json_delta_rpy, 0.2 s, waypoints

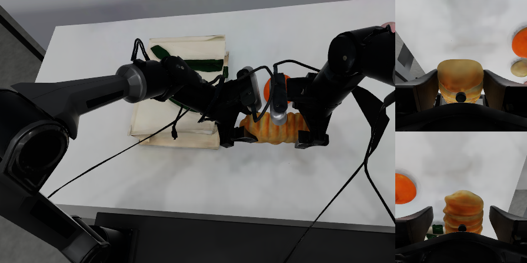R 269 -83 160, -3 23 -97, -100 0 3, 87. L 267 15 156, -3 -61 -79, 100 -1 -3, 57. Camera -4 1 726, 40 21 -89, 9 -98 -18

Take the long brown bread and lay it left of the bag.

{"right": {"position": {"x": -3.2, "y": -21.0, "z": 30.5}, "rotation": {"roll": 1.0, "pitch": -0.3, "yaw": -1.8}}, "left": {"position": {"x": 17.0, "y": 44.8, "z": 0.3}, "rotation": {"roll": 0.0, "pitch": -0.5, "yaw": 6.3}, "grip": 0.45}}
